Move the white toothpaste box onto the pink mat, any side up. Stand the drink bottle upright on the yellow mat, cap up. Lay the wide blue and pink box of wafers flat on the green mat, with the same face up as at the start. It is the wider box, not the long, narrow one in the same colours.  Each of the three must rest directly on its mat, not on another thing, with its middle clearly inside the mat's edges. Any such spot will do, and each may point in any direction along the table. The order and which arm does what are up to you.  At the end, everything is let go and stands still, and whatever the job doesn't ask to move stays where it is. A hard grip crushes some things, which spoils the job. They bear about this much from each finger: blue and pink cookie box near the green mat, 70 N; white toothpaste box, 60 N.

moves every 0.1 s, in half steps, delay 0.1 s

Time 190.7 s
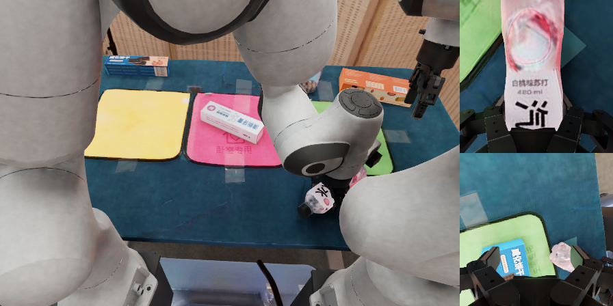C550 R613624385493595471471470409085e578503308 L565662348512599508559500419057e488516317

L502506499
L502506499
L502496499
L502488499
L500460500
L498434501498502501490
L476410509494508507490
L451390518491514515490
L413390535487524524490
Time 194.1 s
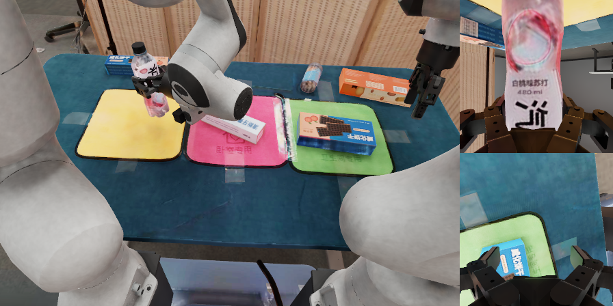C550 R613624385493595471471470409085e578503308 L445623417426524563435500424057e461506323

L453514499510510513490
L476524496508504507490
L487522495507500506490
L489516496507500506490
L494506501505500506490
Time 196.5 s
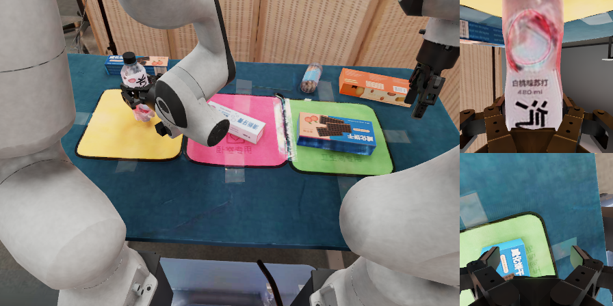C550 R613624385493595471471470409085e578503308 L438630418429515569430499428057e466510331

L498494495
L500496496
L500496496
L500496496
L500496496
L500496496
L500496496
L500496496
L498498496
L498498496
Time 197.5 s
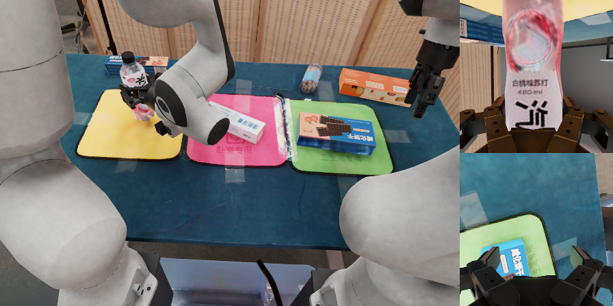C550 R613624385493595471471470409085e578503308 L437630418428515568431500428057e465510331

hold
hold
hold
hold
L500506500
L500512500
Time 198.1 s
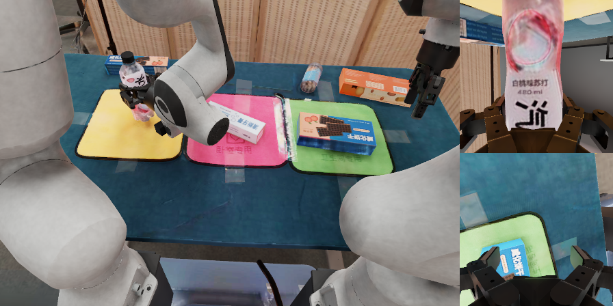C550 R613624385493595471471470409085e578503308 L437629417428515568431500428057e465510330

L500522500
L500530500
L501536502
L501542502
L501542502
L503538501
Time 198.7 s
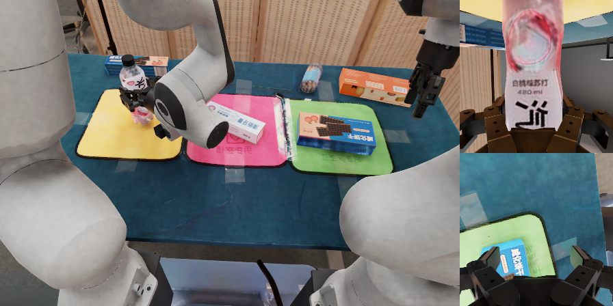C550 R613624385493595471471470409085e578503308 L437632416429515568431498428057e466511331

L503532501
L503526501
L502520504505500498528
L502518505505500498528
L502516505505500498528
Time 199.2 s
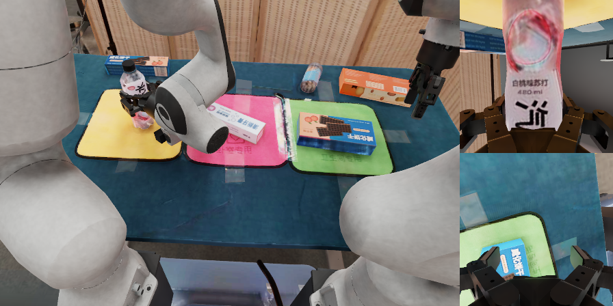C550 R613624385493595471471470409085e578503308 L437634415429516568431498428060e468512333

L502516505505500498521
L502516505504500498512
L501516506
L501516506
L501516506
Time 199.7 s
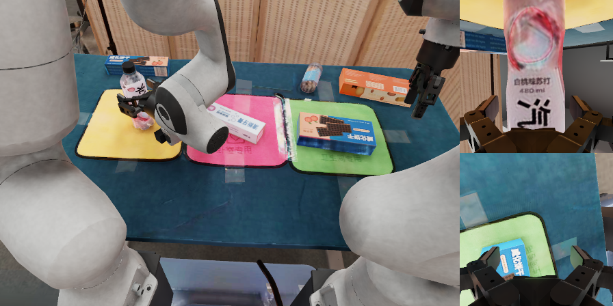C550 R613624385493595471471470409085e578503308 L437634415429516568431498428085e468512333

L501516506
L501516506
L501514508
L503512507
L504508509
L512500501
L517492494
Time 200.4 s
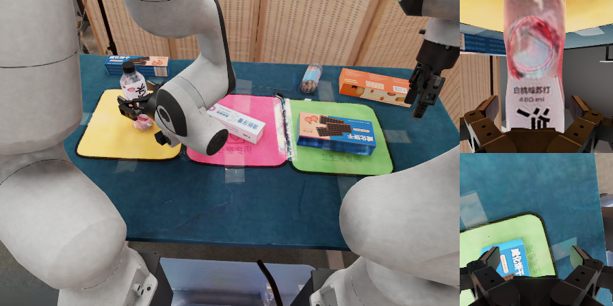C550 R613624385493595471471470409085e578503308 L437636415428516568431499428085e469513334

L535478475
L551466457
L565454444
L572444432
L571438428
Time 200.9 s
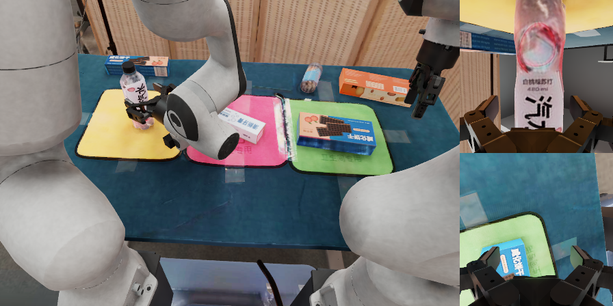C550 R613624385493595471471470409085e578503308 L444634410428515568432501427085e470512332

L564436429
L548444441
L534452454
L515466471
L502476481
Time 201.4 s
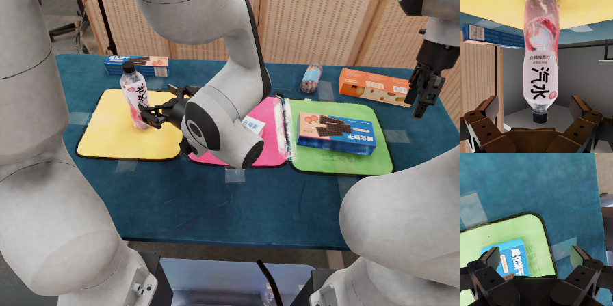C550 R613624385493595471471470409085e578503308 L455627401429515568431501428085e469508322

L497482488
L498484490
L498486490
L499486492
L499486492
L499486492
L499484492
L499484492
L500486491
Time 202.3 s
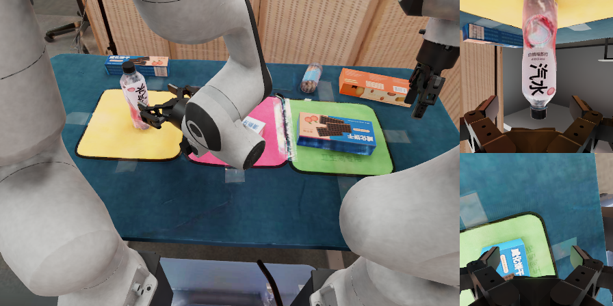C550 R613624385493595471471470409085e578503308 L455626400428515568431501428085e468507321

L501488493
L501490493
L501490493
L501490493
L502490495
L502490495
L502490495
L502490495
L502490495
L502490495
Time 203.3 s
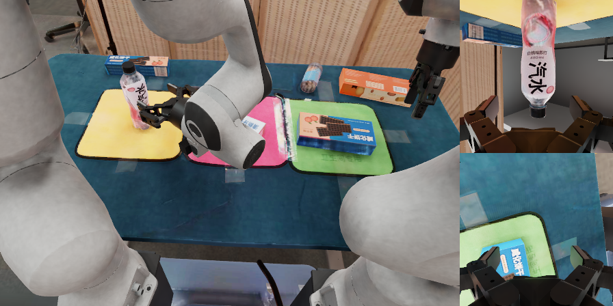C550 R613624385493595471471470409085e578503308 L455626399428515568431500428085e467507320

L500492496
L498496496
hold
hold
hold
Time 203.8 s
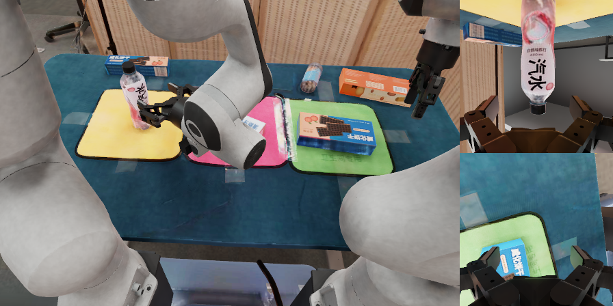C550 R613624385493595471471470409085e578503308 L456625398429515569431500428085e466506319

hold
hold
hold
hold
hold
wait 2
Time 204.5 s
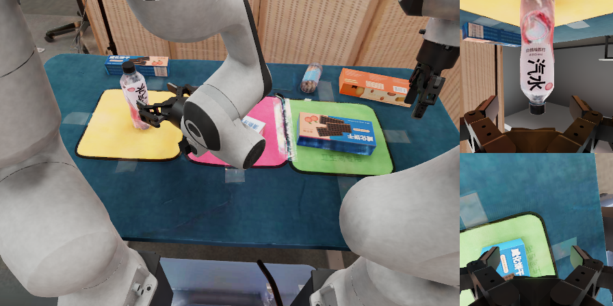C550 R613624385493595471471470409085e578503308 L455625398429515568431500428085e466506319

hold
hold
hold
hold
hold
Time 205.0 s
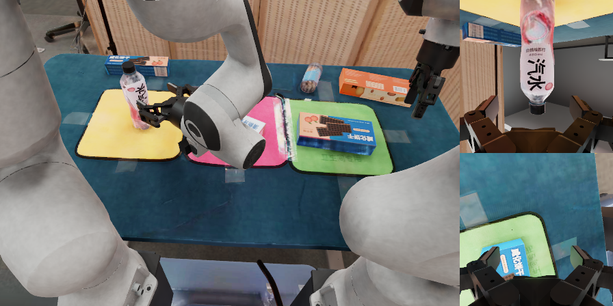C550 R613624385493595471471470409085e578503308 L455625398429515568431500428085e466506319

done
